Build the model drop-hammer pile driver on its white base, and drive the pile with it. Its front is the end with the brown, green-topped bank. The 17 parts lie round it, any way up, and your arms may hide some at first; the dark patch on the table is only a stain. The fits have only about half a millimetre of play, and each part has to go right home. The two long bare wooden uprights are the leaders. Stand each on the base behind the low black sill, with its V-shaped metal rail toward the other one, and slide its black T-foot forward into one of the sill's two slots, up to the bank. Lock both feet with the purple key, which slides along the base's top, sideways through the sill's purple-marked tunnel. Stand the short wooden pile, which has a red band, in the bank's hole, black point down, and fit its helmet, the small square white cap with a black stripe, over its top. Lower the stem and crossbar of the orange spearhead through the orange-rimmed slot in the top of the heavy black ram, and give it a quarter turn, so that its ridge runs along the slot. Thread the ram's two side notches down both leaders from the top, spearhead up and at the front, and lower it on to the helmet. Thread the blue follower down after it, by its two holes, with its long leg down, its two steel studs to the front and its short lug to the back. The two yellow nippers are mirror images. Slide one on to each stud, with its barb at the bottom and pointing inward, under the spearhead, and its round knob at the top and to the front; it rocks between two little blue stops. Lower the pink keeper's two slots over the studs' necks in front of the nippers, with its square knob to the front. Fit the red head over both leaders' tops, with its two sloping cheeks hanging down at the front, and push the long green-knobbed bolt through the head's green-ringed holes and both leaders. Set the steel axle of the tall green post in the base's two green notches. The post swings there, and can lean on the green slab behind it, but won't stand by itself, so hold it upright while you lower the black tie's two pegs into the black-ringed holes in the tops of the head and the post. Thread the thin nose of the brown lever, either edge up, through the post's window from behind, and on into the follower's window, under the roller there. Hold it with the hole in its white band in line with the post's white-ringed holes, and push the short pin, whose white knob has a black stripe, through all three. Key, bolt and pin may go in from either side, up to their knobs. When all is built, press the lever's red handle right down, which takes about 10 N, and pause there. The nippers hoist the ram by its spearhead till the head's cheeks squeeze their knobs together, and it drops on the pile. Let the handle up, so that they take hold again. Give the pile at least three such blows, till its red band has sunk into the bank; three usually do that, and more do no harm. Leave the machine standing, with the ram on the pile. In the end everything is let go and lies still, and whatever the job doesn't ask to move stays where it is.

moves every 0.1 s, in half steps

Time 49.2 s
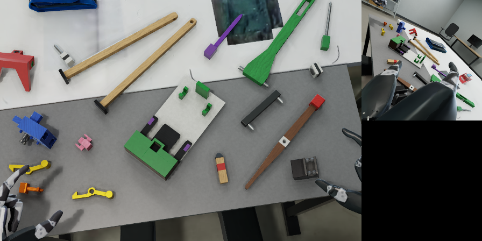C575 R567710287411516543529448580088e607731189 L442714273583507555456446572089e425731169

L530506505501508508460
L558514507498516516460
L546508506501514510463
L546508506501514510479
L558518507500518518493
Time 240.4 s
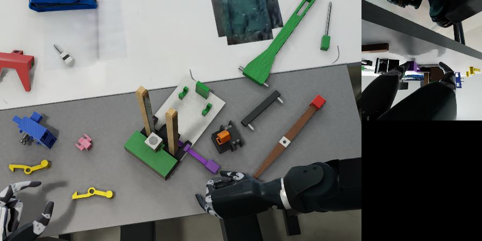C575 R518748283450564559424502434058e608680276 L442715273583509556457447573034e423729168

R496498500
hold
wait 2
R496500504
R491502507502502500500
R491500507
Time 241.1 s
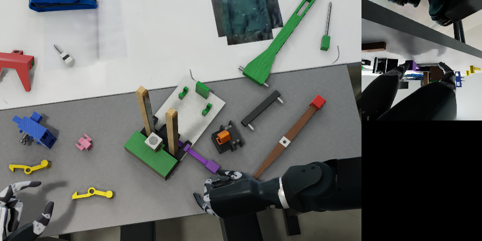C575 R517748284450563559424501435058e607680276 L442715273583509556457447573035e423729168

R489500507
R487500509
R500500500
R500500500
hold
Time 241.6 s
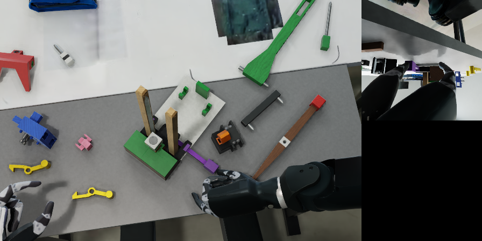C575 R516748284450563559424501435058e607680276 L442715273583509556457447573035e423729168

hold
hold
R511488491
R524476478
R522478482504494502500
R516488498507492507500
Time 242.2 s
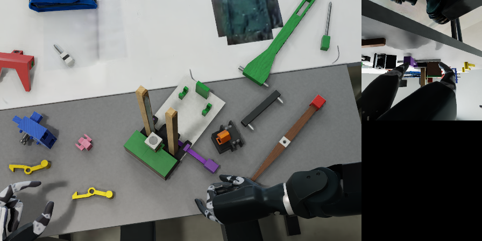C575 R518744281446560559426501432058e609679275 L442715273583509556457447573035e423729168

R507502509506496505500
R503512510
R497516508
R494514503
R494514503e498520496
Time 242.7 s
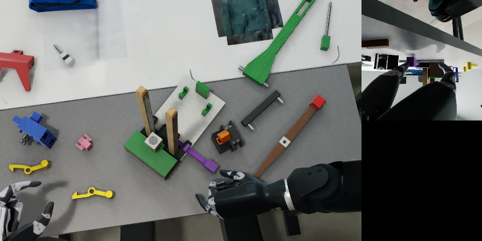C575 R518746283446558560426502432058e610680275 L442715273583509556457447573035e423729168

R494512501e501520494
R500514498
R503510494
R502506496
R502504496
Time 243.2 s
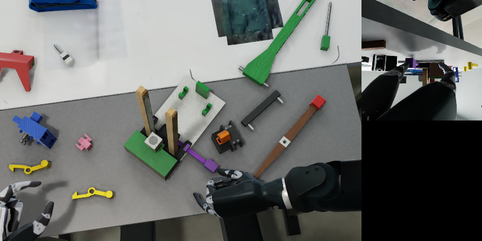C575 R517747284445558560426501432058e609682274 L442715273583509556457447573035e423729168

R502504496
R502504498
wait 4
R496500504500498498500
R491498507
R487496509
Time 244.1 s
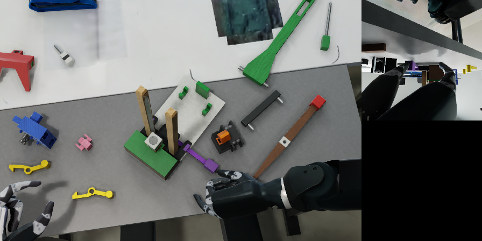C575 R517748284446559559427502432058e609683274 L442715273583509556457447573035e423729168

R485496511
R485496511
R487496509
R487496509
R485496511
